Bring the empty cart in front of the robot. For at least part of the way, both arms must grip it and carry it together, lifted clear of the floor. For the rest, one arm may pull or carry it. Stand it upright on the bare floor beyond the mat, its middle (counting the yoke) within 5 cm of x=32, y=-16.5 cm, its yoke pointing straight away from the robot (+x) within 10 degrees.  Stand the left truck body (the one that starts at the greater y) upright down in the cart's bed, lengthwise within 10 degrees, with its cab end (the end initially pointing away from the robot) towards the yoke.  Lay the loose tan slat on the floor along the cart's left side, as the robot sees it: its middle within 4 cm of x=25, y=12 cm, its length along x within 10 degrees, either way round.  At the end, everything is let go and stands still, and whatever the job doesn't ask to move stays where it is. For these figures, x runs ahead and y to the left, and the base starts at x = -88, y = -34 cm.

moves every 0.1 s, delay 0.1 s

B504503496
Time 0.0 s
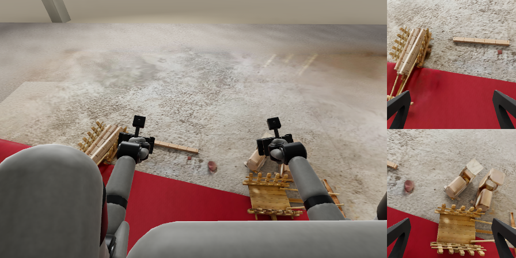C546 R584662386511568573598479505089e575606270 L442660386484565574597524500089e455606269

B508506492
B512509489
B515511488
B516511488
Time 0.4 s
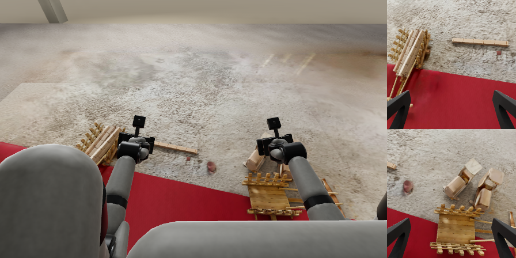C546 R584662386511568573598479505089e575606270 L442660386484565574597524500089e455606269

B516511488
B516511488
B515512488
B515512488
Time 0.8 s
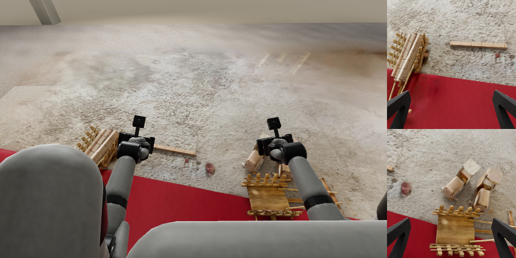C546 R584662386511568573598479505089e575606269 L442660386484565574597524500089e455606269

B515512488
B516512488
B516512487
B516512487
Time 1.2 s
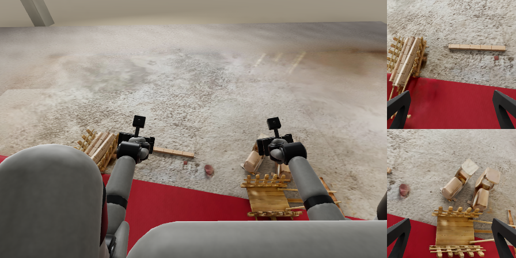C546 R584662386511568573598479505089e575606269 L442660386484565574597524500089e455606269

B516512487
B516511488
B516511488
B516511488
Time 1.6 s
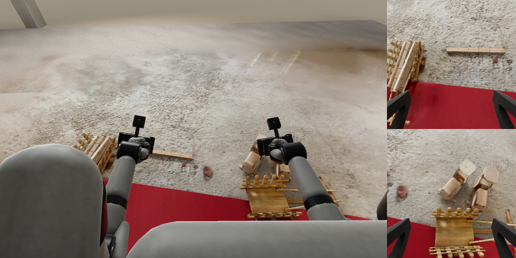C546 R584662386511568573598479505089e575606269 L442660386484565574597524500089e455606269

B516512488
B515512488
B515512488
B515512488
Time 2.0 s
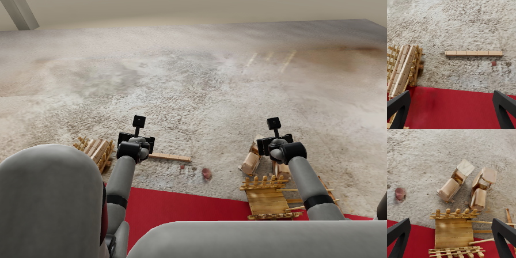C546 R584662386511568573598479505089e575606269 L442660386484565574597524500089e455606269

B516511488
B516511488
B516512488
B516512487
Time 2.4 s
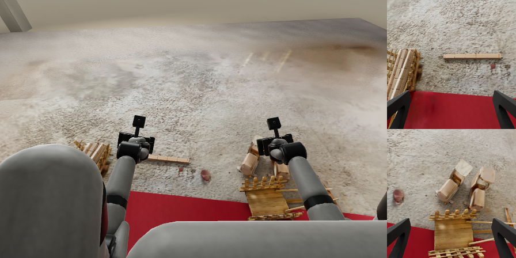C546 R584662386511568573598479505089e575606269 L442660386484565574597524500089e455606269

B516512487
B516512488
B515512488
B515512488
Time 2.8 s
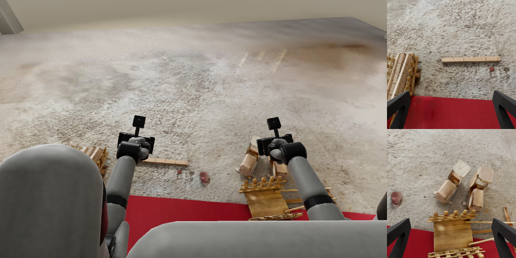C546 R584662386511568573598479505089e575606269 L442660386484565574597524500089e455606269

B515512488
B516511488
B516511488
B516511488
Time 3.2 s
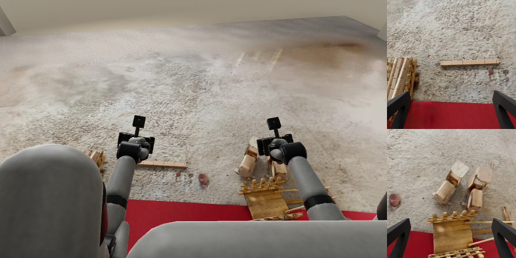C546 R584662386511568573598479505089e575606269 L442660386484565574597524500089e455606269

B516512488
B515512487
B515512487
B515512488
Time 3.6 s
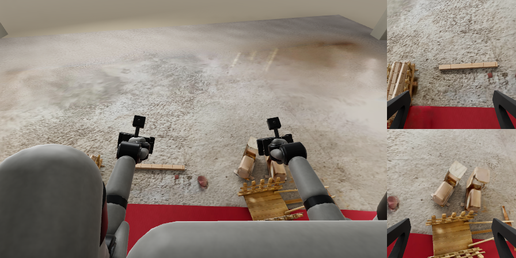C546 R584662386511568573598479505089e575606270 L442660386484565574597524500089e455606269

B515512488
B516512488
B516512488
B516512488
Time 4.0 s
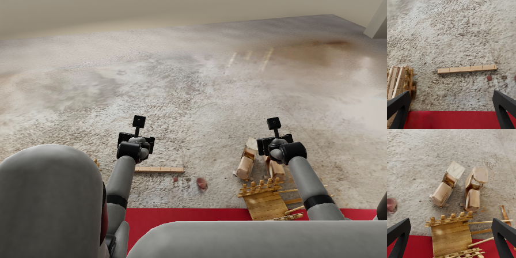C546 R584662386511568573598479505089e575606269 L442660386484565574597524500089e455606269

B516511488
B515511488
B515511488
B515512488
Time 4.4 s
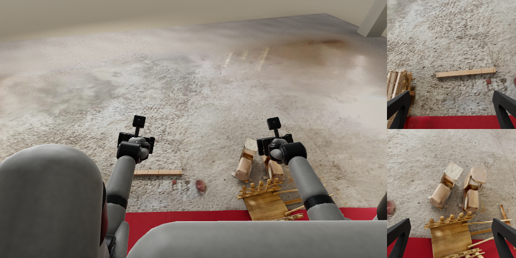C546 R584662386511568573598479505089e575606269 L442660386484565574597524500089e455606269

B515512488
B516512487
B516512487
B516512487
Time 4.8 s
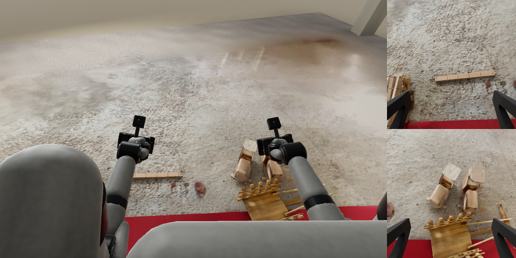C546 R584662386511568573598479505089e575606269 L442660386484565574597524500089e455606269

B516512488
B515512488
B515512488
B515512487
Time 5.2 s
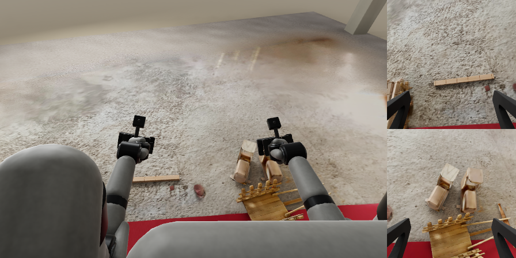C546 R584662386511568573598479505089e575606269 L442660386484565574597524500089e455606269

B515511487
B515511488
B515511488
B515512488
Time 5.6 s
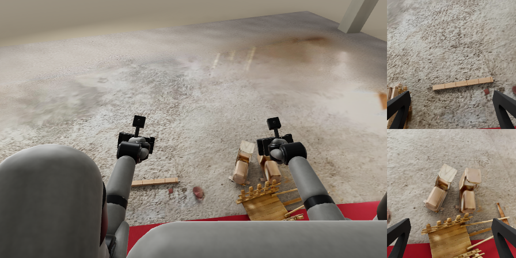C546 R584662386511568573598479505089e575606269 L442660386484565574597524500089e455606269

B516512488
B516512488
B516512488
B515512488
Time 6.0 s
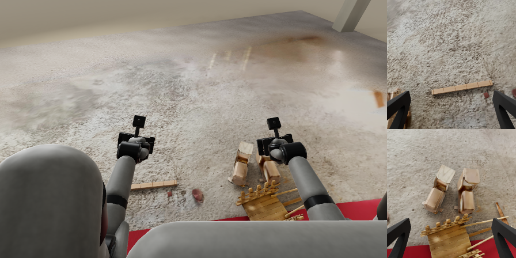C546 R584662386511568573598479505089e575606269 L442660386484565574597524500089e455606269

B515512488
B515512488
B515512488
B515512488
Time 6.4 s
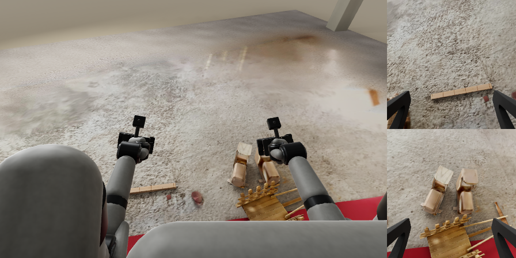C546 R584662386511568573598479505089e575606269 L442660386484565574597524500089e455606269

B515512487
B516511487
B516511488
B516511488
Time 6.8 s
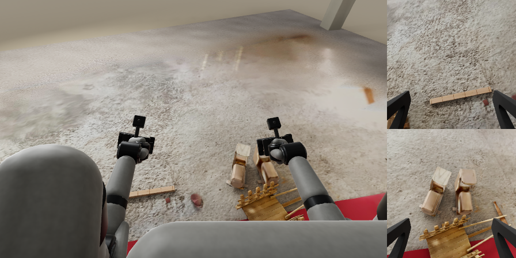C546 R584662386511568573598479505089e575606269 L442660386484565574597524500089e455606269

B515512488
B515512488
B515512488
B515512487
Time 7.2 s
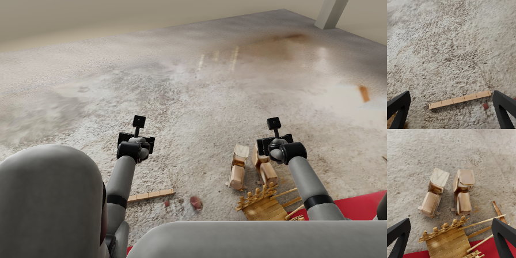C546 R584662386511568573598479505089e575606269 L442660386484565574597524500089e455606269

B515512487
B515512488
B515512488
B515512488
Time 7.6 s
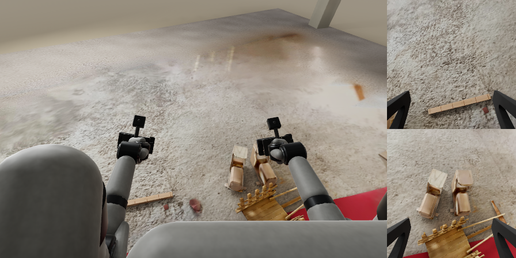C546 R584662386511568573598479505089e575606269 L442660386484565574597524500089e455606269

B515512488
B515512488
B515512488
B516512488
